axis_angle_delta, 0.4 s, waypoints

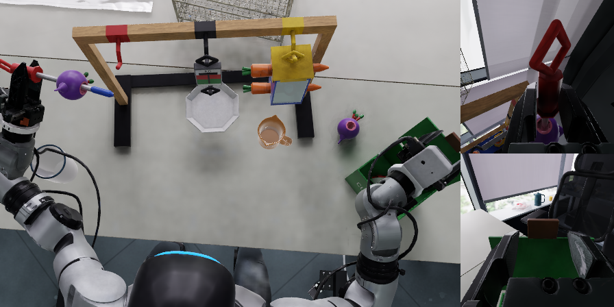R 314 -399 213, 65 -75 -10, -75 -66 1, 51. L 357 312 287, 73 -29 62, -57 24 79, 18. Camera 86 -43 927, 24 2 -97, 10 -100 0

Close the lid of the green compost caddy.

right position: 0.8 -1.0 0.0; rotation: 0.46 0.81 0.37 0.7; gripper: 4.9
left position: 0.0 0.0 0.0; rotation: -0.57 0.49 -0.66 0.2; gripper: 0.1
